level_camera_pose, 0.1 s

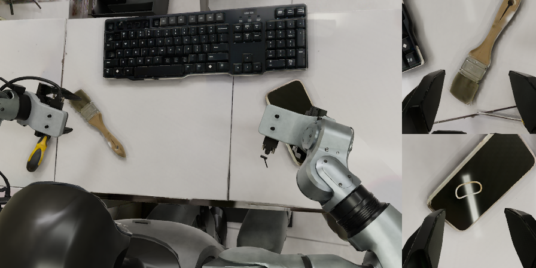R 12 760 57, -18 97 16, 37 -8 92, 54. L -454 770 103, 38 93 -2, -38 14 -92, 62. Camera 848, -23 97 7, 97 23 0
R503690264482597516537492592054 L387692276538593498462514408062

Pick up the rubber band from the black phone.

R503693264487598511532493595054 L386695276531595494451510413061
